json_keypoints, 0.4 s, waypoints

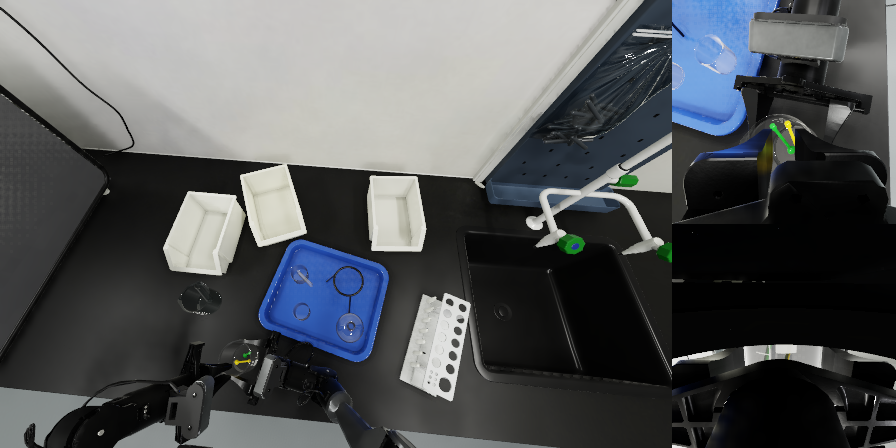R 238 226 60, 19 98 -4, -98 19 0, 75. L 216 223 161, 24 -48 -84, -97 -3 -26, 15. Camera 280 -5 776, 45 2 -89, 7 -100 1
{"right": {"points": [214.8, 108.1, 64.9, 284.7, 216.6, 60.3, 191.1, 235.0, 60.1]}, "left": {"points": [186.6, 281.2, 262.1, 198.6, 222.6, 156.6, 232.8, 223.8, 165.8]}}

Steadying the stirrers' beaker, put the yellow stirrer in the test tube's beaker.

{"right": {"points": [214.9, 108.1, 65.1, 283.1, 216.9, 60.2, 193.0, 234.6, 60.2]}, "left": {"points": [200.0, 277.3, 252.8, 203.6, 223.1, 144.4, 237.6, 224.6, 150.3]}}
